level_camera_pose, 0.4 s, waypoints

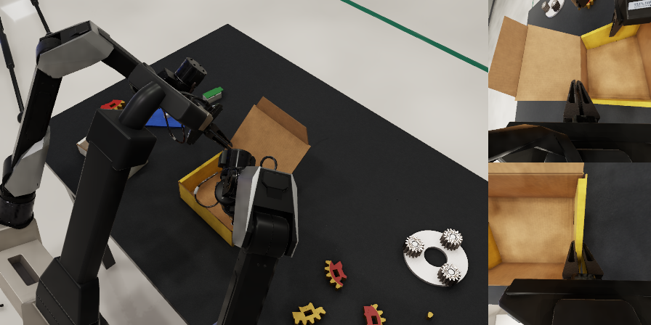R 16 925 609, 24 93 28, 69 4 -72, 9. L -40 830 769, 75 57 -35, -64 48 -59, 0. Camera 964, 0 76 65, 100 0 0
R504731402524593528569504428009 L490708442575557465436548441000

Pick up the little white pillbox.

R504727402524593526569503428000 L487710453576559472442543431046
